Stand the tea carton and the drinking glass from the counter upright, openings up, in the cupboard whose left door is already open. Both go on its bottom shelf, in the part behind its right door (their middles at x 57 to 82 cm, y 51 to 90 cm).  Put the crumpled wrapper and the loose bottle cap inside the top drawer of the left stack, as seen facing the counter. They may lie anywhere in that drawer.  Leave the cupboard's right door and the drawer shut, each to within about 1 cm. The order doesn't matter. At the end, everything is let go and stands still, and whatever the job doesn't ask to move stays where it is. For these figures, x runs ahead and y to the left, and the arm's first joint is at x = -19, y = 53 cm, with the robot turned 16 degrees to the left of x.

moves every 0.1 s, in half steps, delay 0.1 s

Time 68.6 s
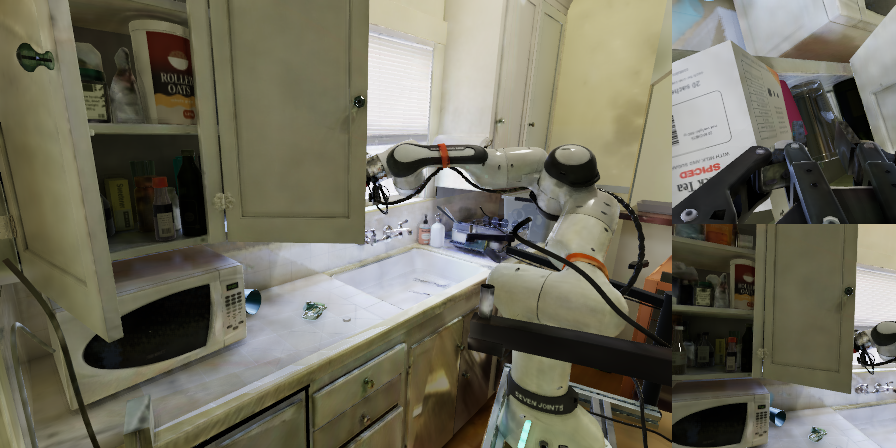C514 R486549524410543498489472405028e646530473

R484516544467526506500
R492506553466526508500
R495498557470528508500
R496492560472530509500
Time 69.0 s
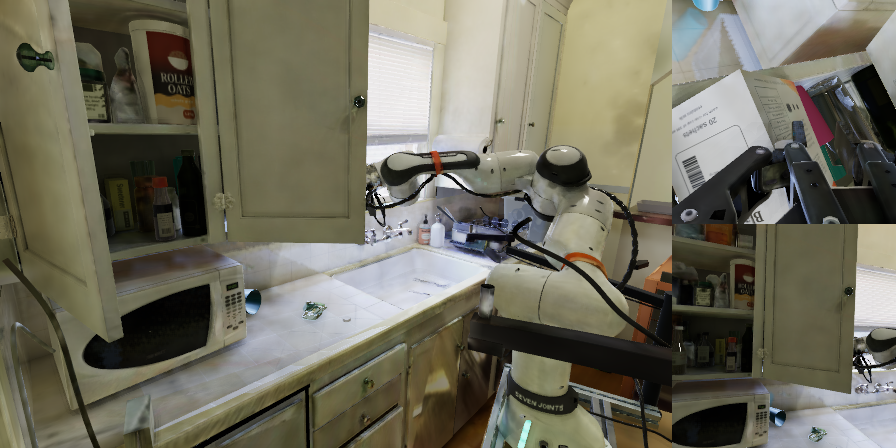C514 R484553529408540502480457412028e644531475

R491490560475530507500
R489492560478530506500
R486492561481530505500
R483492562484530504500
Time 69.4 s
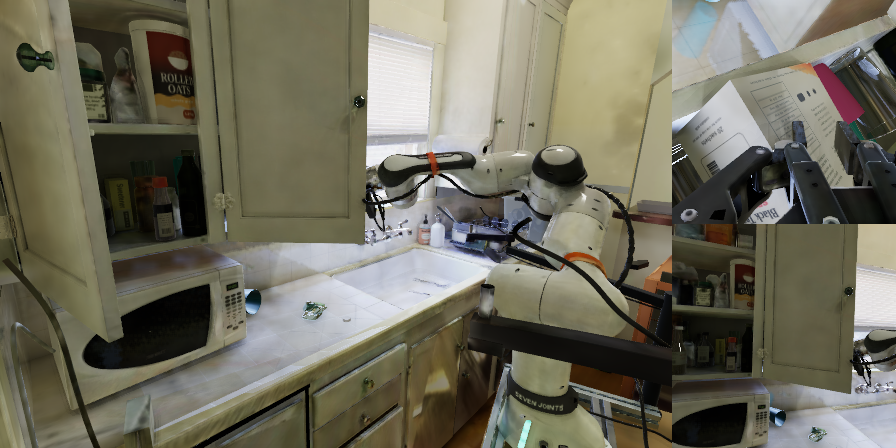C514 R483552536407535509472446420028e642530475

R482494559486530504500
R483494557487528502500
R487494543490522501500
R489494531494514499500
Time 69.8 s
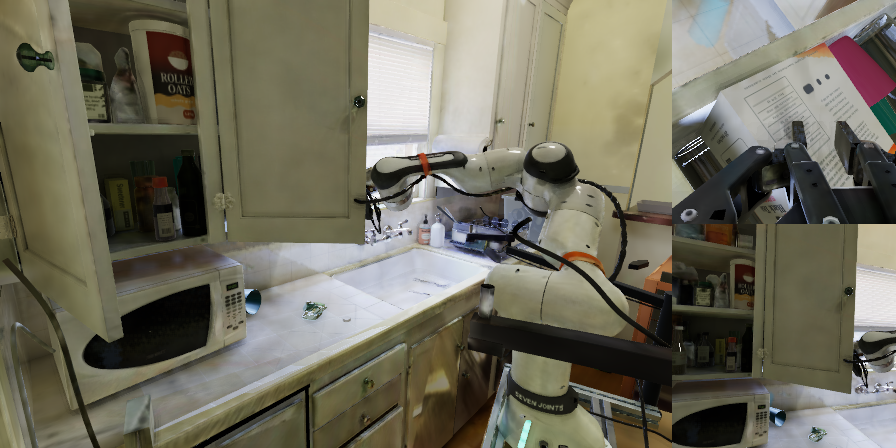C514 R481552544408533519464441428028e637528475

R495492520496510500500
R498494515496508500500
R498494512496506500500
R498496512496506500500
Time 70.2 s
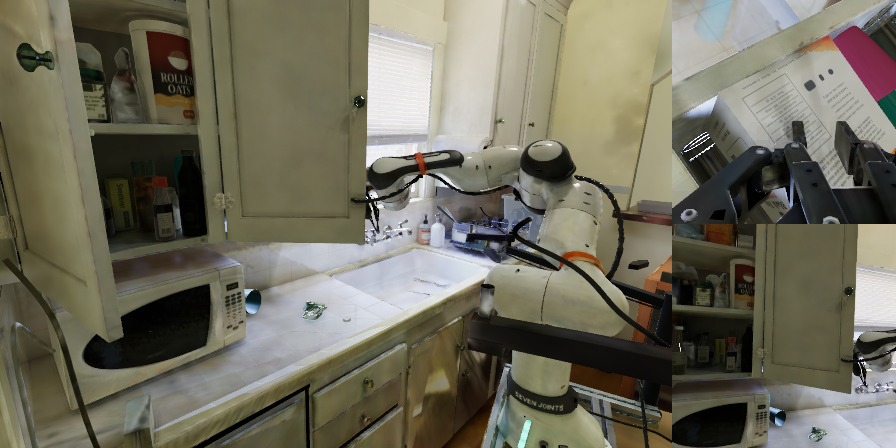C514 R481552545408534521462440429028e635527475

R497496510
R499496506
R525480493502502497500
R551464483504500493500
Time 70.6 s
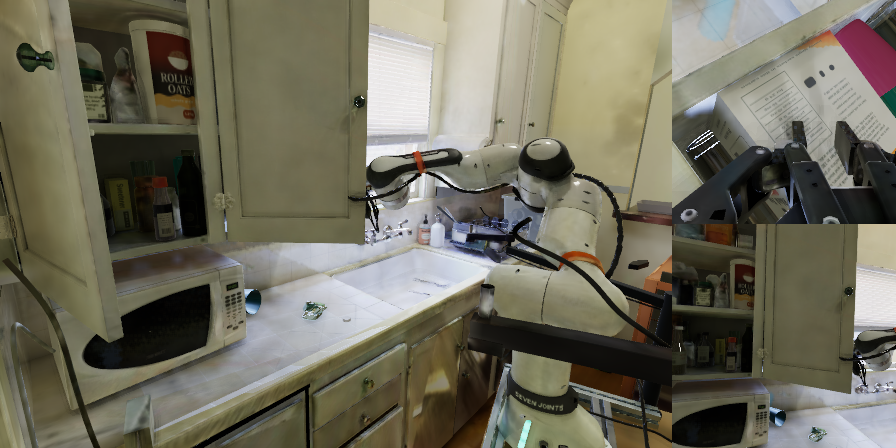C514 R481551546409534522461439431028e634525473

R573436468511500485492
R587422453514498476492
R585416440519496467485
R577416438521498459490e530434372
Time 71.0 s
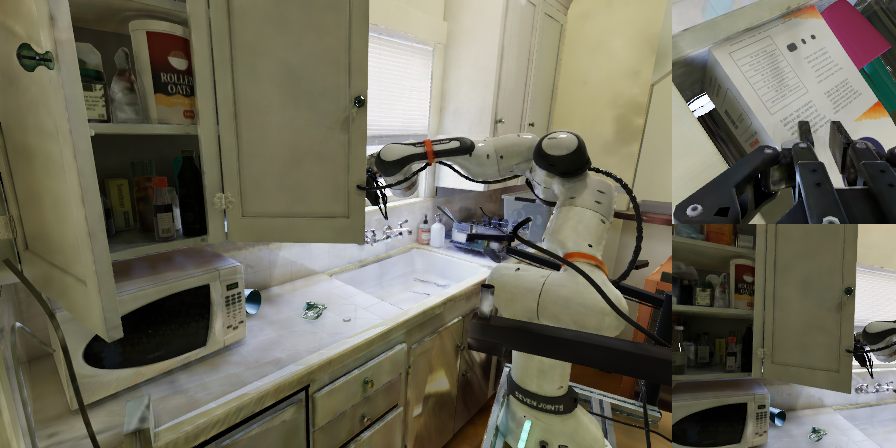C514 R489539544410536525458444428018e639520465

R566418441524500454483
R560416447525502452490
R546444469518504464493
R536470486512504475500
